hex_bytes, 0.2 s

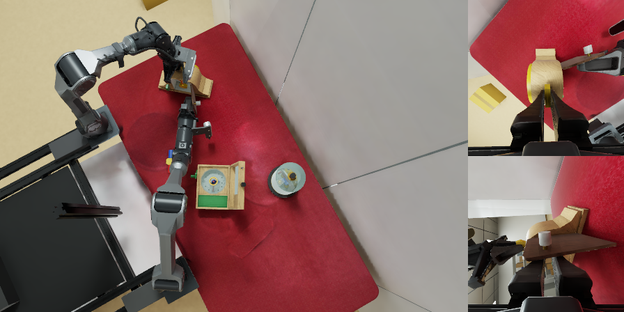R -165 1293 415, 6 22 97, -1 98 -22, 9. L -194 1226 514, 17 99 -3, -20 1 -98, 9. Camera 1397, 0 99 16, 100 0 0

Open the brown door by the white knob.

8D18177F7800800800E87800800800800800800FFF
